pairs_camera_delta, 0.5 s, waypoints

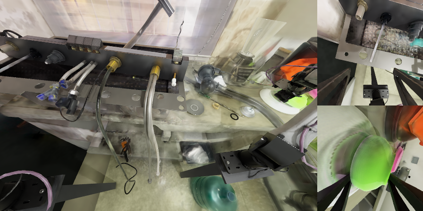R 815 -60 618, 66 28 70, 70 -57 -43, 74. L -499 -109 230, -11 18 98, 99 -8 12, 90. Camera 463, 6 -60 -80

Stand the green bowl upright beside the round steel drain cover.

R: position x=-8 y=-38 z=-50 rotation rx=+1.0 ry=+1.4 rz=+0.3 grip=-16 | L: position x=+0 y=+0 z=+0
